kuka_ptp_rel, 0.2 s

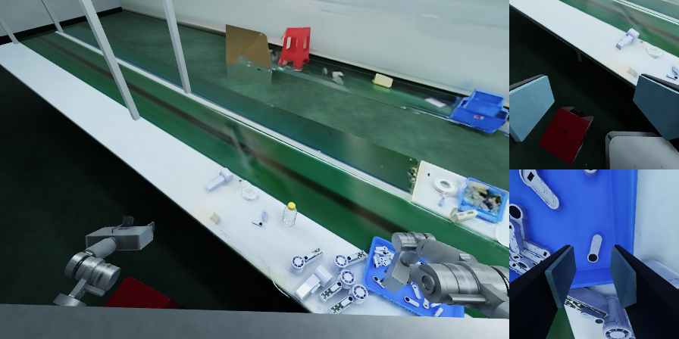R joints 141 -90 90 -8 0 -44 -53, 390 -477 69, -1 0 -100, -79 61 0, 36. L joints -78 -91 106 -100 20 46 -25, 469 404 258, 72 1 -70, 4 -100 2, 82. Torso joints 287. Base. Camera 71 -1 995, 67 2 -74, 3 -100 0

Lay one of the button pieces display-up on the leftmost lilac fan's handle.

R: PTP_REL {A1 0.19, A2 0.01, A3 1.04, A4 -0.85, A5 -1.12, A6 0.79, A7 4.88}
R: GRIP(34.2)
L: PTP_REL {A1 0.00, A2 0.14, A3 0.20, A4 -1.03, A5 -0.16, A6 0.93, A7 0.13}
SET_torso({t1 -6.0})
